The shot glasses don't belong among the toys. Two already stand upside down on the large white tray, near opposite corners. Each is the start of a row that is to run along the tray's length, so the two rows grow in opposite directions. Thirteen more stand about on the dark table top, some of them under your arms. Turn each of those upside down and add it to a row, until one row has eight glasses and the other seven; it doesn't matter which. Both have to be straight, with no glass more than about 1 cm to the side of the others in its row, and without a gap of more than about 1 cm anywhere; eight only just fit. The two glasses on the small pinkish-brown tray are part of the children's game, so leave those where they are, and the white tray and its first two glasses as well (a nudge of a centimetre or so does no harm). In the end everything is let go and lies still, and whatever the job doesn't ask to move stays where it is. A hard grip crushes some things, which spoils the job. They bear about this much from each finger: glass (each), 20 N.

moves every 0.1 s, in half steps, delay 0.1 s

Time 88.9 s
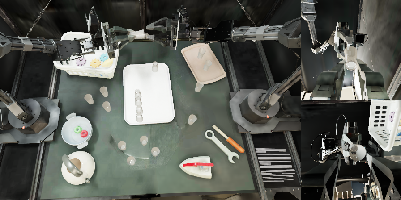C566 R496648385402512513512599499052 L483647384597492523478510597025

R508506508504498464500 L438506499471498533500
R506506504508496464500 L428506501472500535500
R508506502510494464500 L424508503476500537500
R514510491510494464500 L426508503478496537500
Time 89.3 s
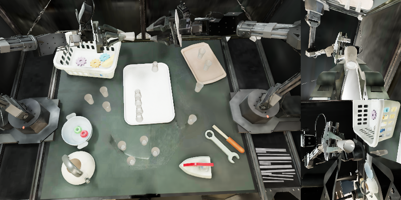C566 R497649384406532510532595499052 L472648382597516520476526593025

R519516481512494462500 L430502503482492537500
R524522463512496462500 L440506501484486537500
R528526453514498465500 L450506500488482536500
R532530445513500467500 L466512498491476532500
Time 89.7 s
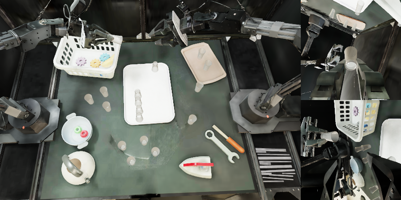C566 R501652379415551509552586502052 L462650381589541522463534586025

R539542442511502466500 L478516495491474528500
R530536457509502476500 L492508494497484520500
R530536457509502478500 L498510496499484518500
R538542452507506476500 L500516494497478518500
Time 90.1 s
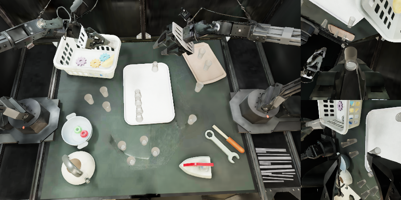C566 R507657369424563513564577504052 L459654380578556528447535577025

R528534463507504484500 L504508494499484512500
R528532457507502484500 L508506494503488512500
R534540451505506480500 L508512496499482512500
R526534459505502484500 L508508496502488508500
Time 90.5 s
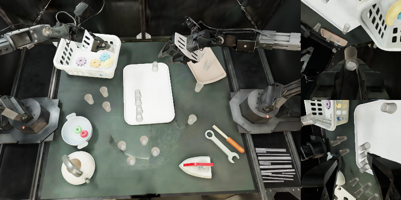C566 R512661361431571517572570501052 L459657377568564534434534567025

R528534455507502482500 L514512495502490510500
R536540452505508480500 L516518495497484512500
R528534455505504484500 L516514495500488510500
R530538451505502482500 L520518491499490512500
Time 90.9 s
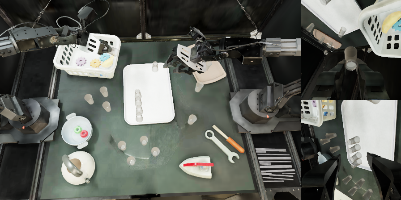C566 R517665352438576520578563500052 L460660375561570538426532559025

R536542448505508478500 L525522489495484514500
R534540447505506480500 L525522487495486512500
R534540445505504478500 L531524481495484514500
R541544444505506476500 L535528484493480514500
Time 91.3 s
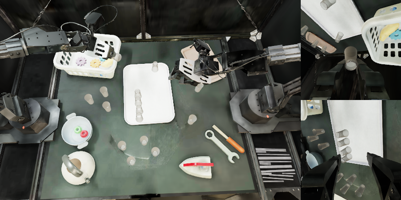C566 R522669343447582524583555496052 L463665373550577540417529547025

R536542450503506478500 L535524484493484514500
R538546446503506476500 L537526482493484514500
R540548446503508474500 L539530480489480514500
R536546450505506476500 L537526482491484512500
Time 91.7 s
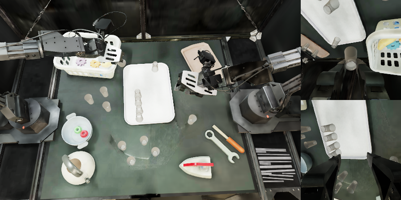C566 R529674333459587526589544491052 L469670369536584540409524533025

R534546449503506476500 L539528480489482514500
R536550448503510472500 L543532480485478513500
R528542455503508476500 L539526482489484512500
R526542455503508474500 L539532482485482513500
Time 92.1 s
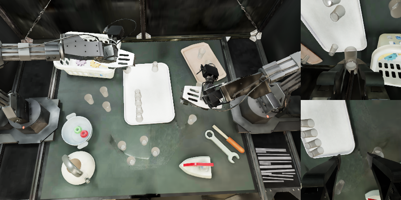C566 R535681324474592529594531487052 L474676365523590537403517519025

R524544457501508472500 L541536482483478513500
R519536467501506478500 L533530485485484511500
R515532473501506480500 L529524487488486509500
R513530479501506478500 L529524489486486509500
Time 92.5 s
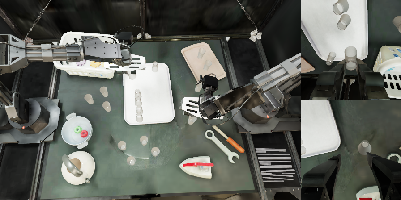C566 R539686318487595529597518483052 L480682363512595530401510506025

R513530481501506478500 L525524489486486509500
R509522484501504484500 L518516493490490506500
R507520488501502488500 L514512497494492504500
R504520492500502490500 L512512501494492504500
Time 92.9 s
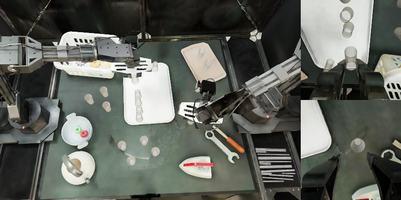C566 R541689316498596529598509480052 L483686360504597523400504499025

R504520494501502488500 L510512502494492504500
R502520496500500490500 L506512504496492504500
R502520498502502490500 L506512506496494502500
R502520498502502490500 L508512506496492502500
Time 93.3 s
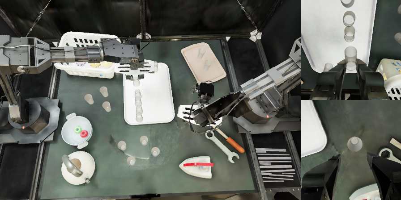C566 R542691314503596529598504479052 L484689359500598519400500495025

R502516500502502492500 L506504508498494502500
R500512502 L504500508
R502510502 L502498508
R500508502 L502496508
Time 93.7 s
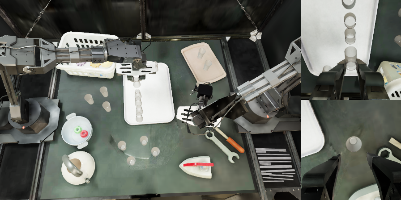C566 R542692314505595529598501479052 L484691359497599517400498493025

R500508502 L502494508
R500506502 L502496510
L502494508
L502496506
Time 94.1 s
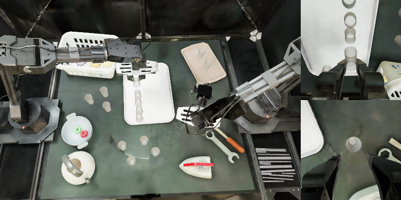C566 R542693314506595530598500479052 L484691360497599517400499493025

L500494502
L500496502
hold
L502496502
L502496500
hold
L500496500
hold
L502496500
L502496500
hold
R502508502 L500524500
R502514506 L502548502
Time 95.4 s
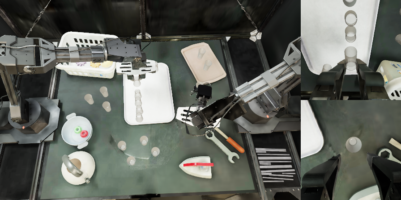C566 R541693314506595530598501479052 L485691360499598518400500492025

R504512504 L498548500
R508520508 L492556496
R510526510 L490562496
R509532512 L490556494498502506500
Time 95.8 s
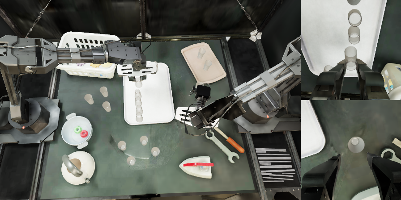C566 R541695315505595529598502479052 L486696361501598518400503492025

R511534513 L490546494498502506500
R512526511 L490534496498500506500
R512522511 L488532493498500506500
R512522511 L488530491498500506500
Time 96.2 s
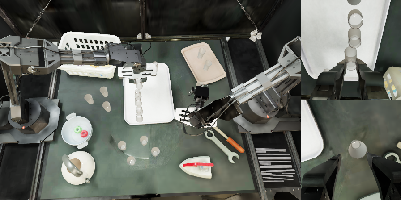C566 R541699316505595529598502479052 L486698361502598518400503493025

R514524511 L488528491498500508500
R514520509 L490526492498500508500
R512518507 L490526490498500506500
R512518507 L493526488498502506500
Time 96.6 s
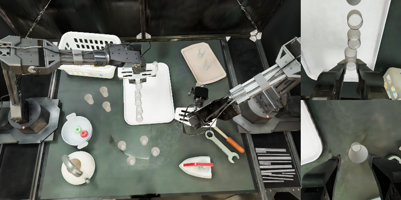C566 R541702317505595529598502479052 L486699360501598518400503492025

R514522511 L491526488498502506500
R512516509 L491526488498502508500
R512510507 L491524488498502506500
R512506505 L490524490498502506500
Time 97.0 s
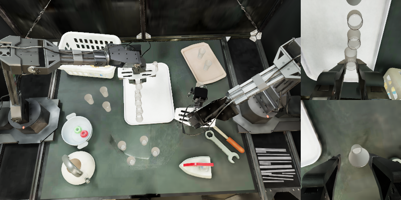C566 R541704318505595529598502479052 L485699360501598518400503492025

R512506503 L490526490498502506500
R514506503 L490524490498500508500
R512506503 L494518492
R510504502 L498510492
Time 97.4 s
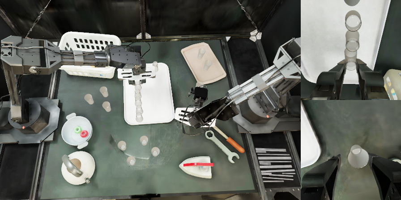C566 R542704318505595530598501479052 L484701360499598518400500492025

R506502502 L500506494
L500504496
hold
hold
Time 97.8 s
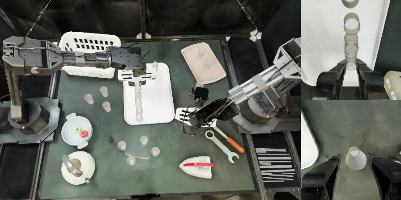C566 R542705318506595530598500478052 L484702359498598517400500492025

hold
hold
R500500500500500500495 L500498500500500498521
R500500500498500500495 L500500502500500498521
R500500498498498500490 L500500500500500500512
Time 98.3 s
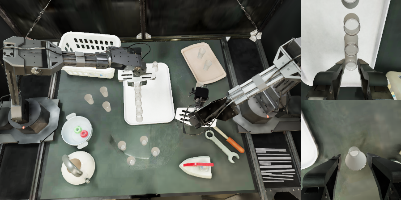C566 R543705318506595530598500478048 L484702359499598517400500492044

R498498500500500500490
R500500500500500500490
R500500500500500500490
R500500500500500500490
